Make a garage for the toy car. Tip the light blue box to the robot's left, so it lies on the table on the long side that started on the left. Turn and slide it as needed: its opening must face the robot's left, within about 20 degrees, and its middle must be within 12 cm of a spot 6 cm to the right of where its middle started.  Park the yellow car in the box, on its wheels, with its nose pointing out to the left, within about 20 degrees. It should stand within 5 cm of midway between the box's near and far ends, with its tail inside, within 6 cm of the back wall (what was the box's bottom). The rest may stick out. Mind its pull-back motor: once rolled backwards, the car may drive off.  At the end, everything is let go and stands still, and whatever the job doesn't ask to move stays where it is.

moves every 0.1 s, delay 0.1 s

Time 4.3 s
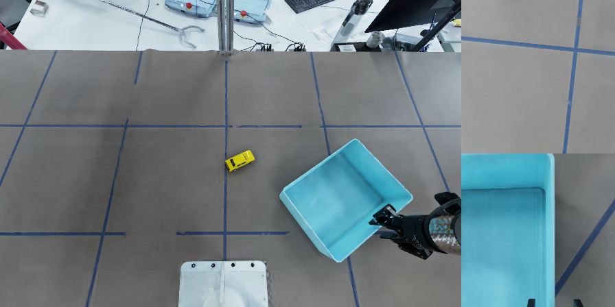C569 R607650248497600505555506417035 L279613308496600499600504508088

R499517501500500500483
R499511500500500500485
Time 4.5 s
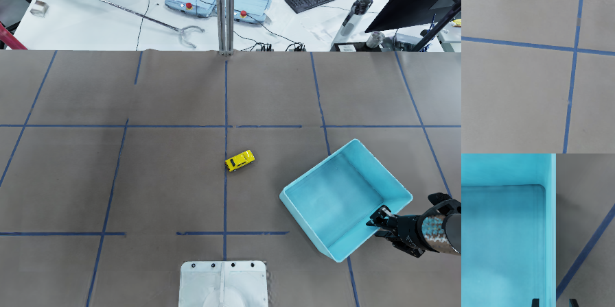C569 R607652248497600505555506417030 L279613308496600499600504508088

R499506500500500500470
R499503500500500500471
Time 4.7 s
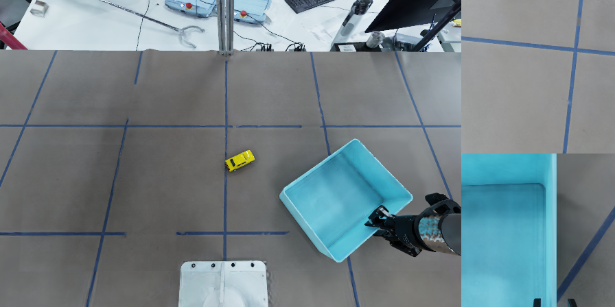C569 R607653248497600505555506417021 L279613308496600499600504508088

R499502500500500500478
R499501500500500500483
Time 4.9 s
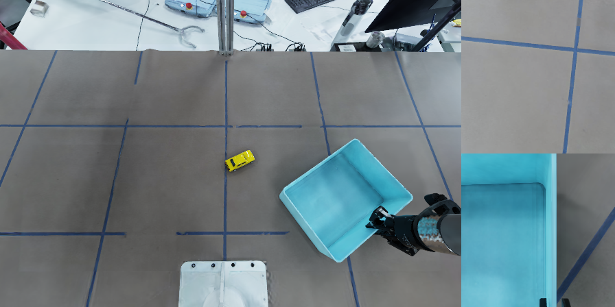C569 R607654248497600505555506417007 L279613308496600499600504508088

R499501500500500500493
R499501500500500500495
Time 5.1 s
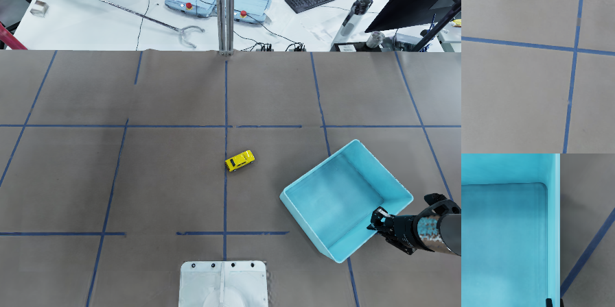C569 R607654248497600505555506417005 L279613308496600499600504508088

R499500500500500500495
R500494502498498498495
R501488505496496497495
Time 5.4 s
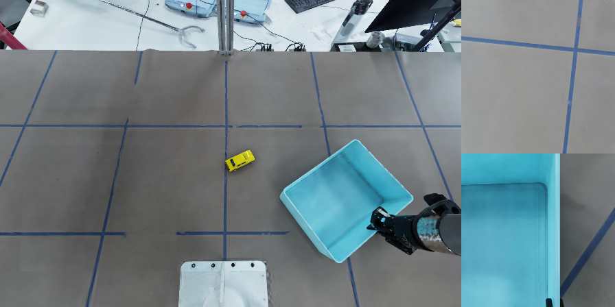C569 R607654248497600505555505417005 L279613308496600499600504508088

R502479509492492494495
R503471513489489492495
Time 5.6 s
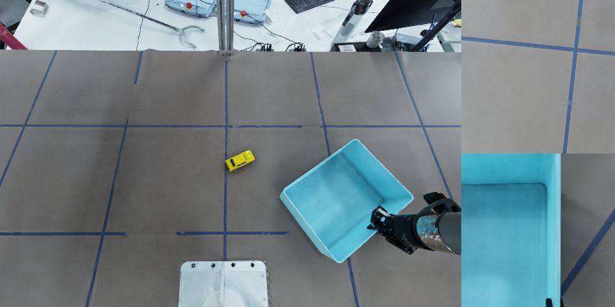C569 R607652249499600503557503418005 L279613308496600499600504508088

R505463517486486489495
R506457519483483487495
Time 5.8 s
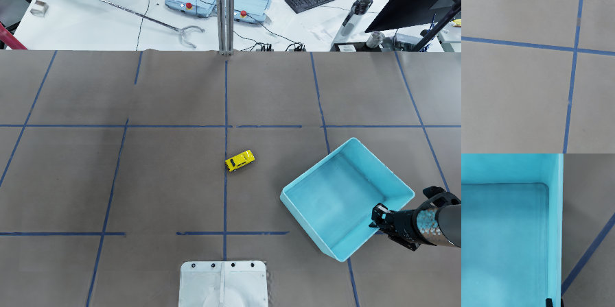C569 R607649250503600498561497421005 L279613308496600499600504508088

R507452523481480484495
R508447525480478481495
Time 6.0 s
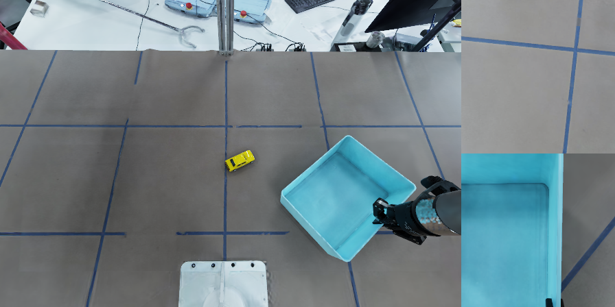C569 R608644253509599492566488426005 L279613308496600499600504508088

R509445527479477479495
R510444528480476477495
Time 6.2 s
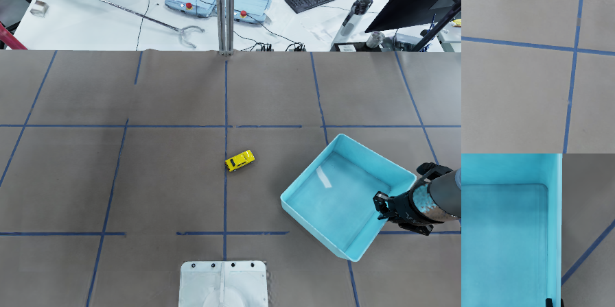C569 R609638256518597485571476434005 L279613308496600499600504508088

R510445529480476476495
R510446529481476475495
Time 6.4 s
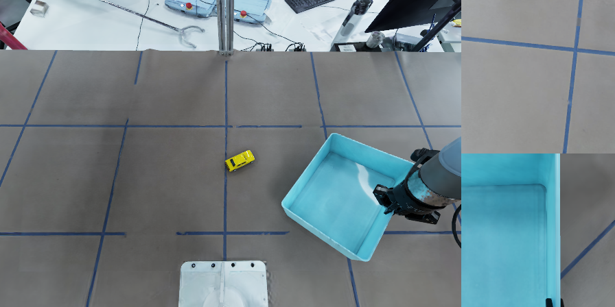C569 R610632260530593480574464444005 L279613308496600499600504508088

R510449529483475473495
R510451530484475472495
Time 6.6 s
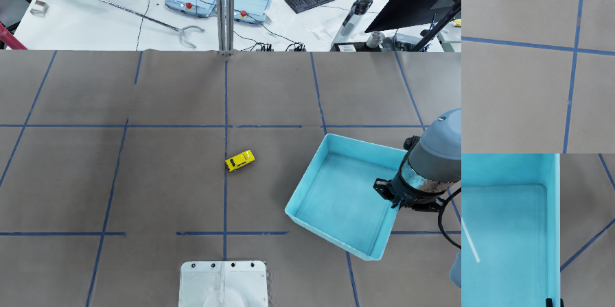C569 R611626264541588476575452455005 L279613308496600499600504508088

R510455530486475471495
R510457531488475471495
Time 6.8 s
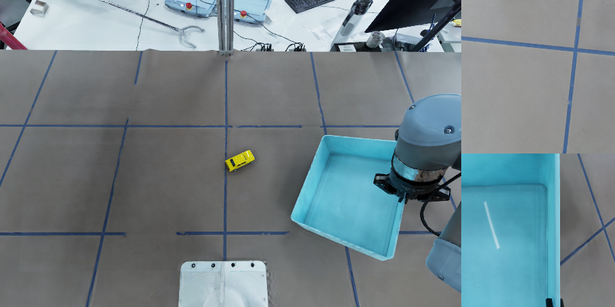C569 R612621267554581476573441466005 L279613308496600499600504508088

R509463531489475470495
R509467532491475470495
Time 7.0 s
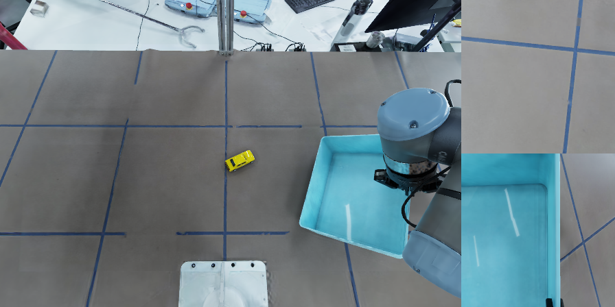C569 R614616271566572479568431476005 L279613308496600499600504508088

R508473533492475469495
R508477533494475469495
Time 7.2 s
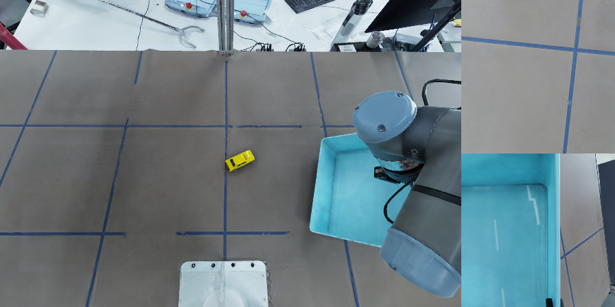C569 R615612275576563483561422486005 L279613308496600499600504508088

R508483533496475469495
R507487533497475469495
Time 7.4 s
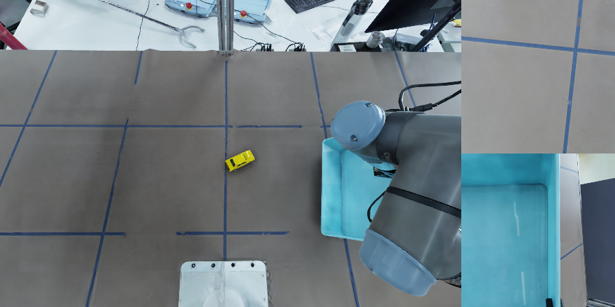C569 R616610279585552490552415493005 L279613308496600499600504508088

R507492532499476470495
R506496530500477472495
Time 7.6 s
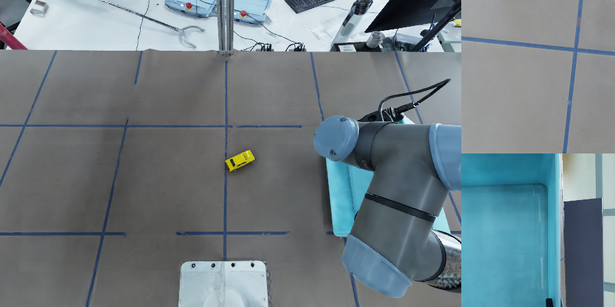C569 R617609283591541499541409499005 L279613308496600499600504508088

R505499527501480476495
R504501523502483479495
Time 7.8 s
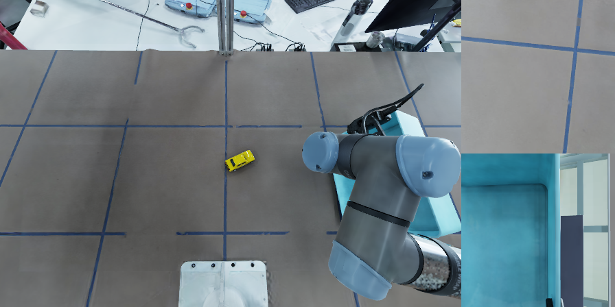C569 R618608286595530508530405502005 L279613308496600499600504508088

R503502519502486483495
R503502515502489486495
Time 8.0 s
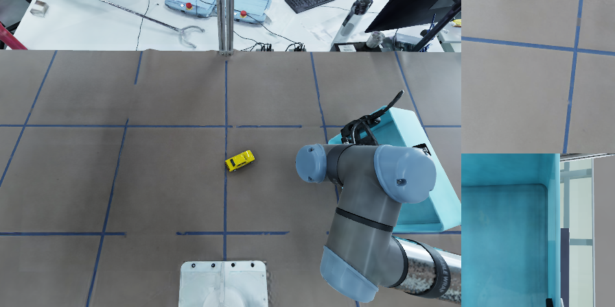C569 R618609289596522515522402503005 L279613308496600499600504508088

R503502510501493491495
R502501506501496494495
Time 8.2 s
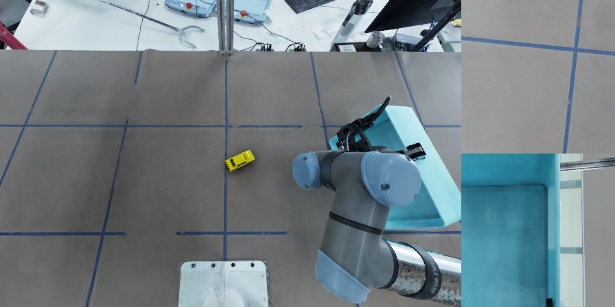C569 R618609291597517519516401503005 L279613308496600499600504508088

R502500503501498497495
R502500501
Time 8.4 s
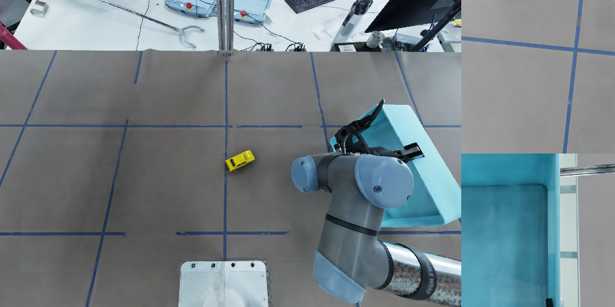C569 R618609291597515521515401503005 L279613308496600499600504508088

R502499500
R502499500
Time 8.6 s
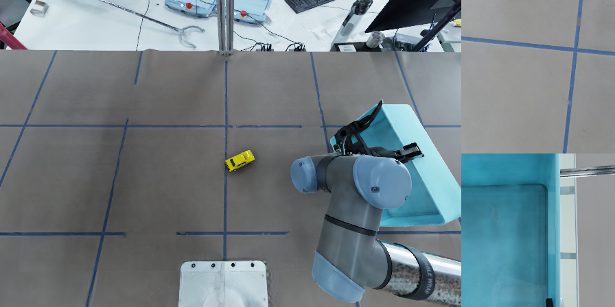C569 R618609291597514521514401503005 L279613308496600499600504508088

R502499500
hold
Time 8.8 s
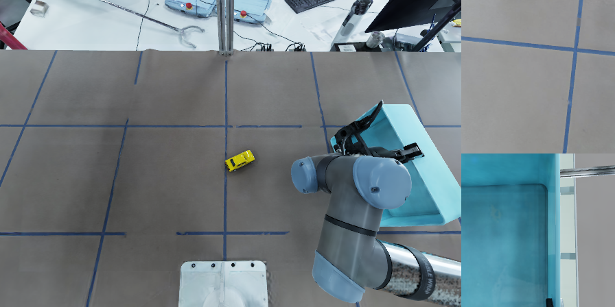C569 R618609291597514521514401503005 L279613308496600499600504508088

R501501500
R500502500
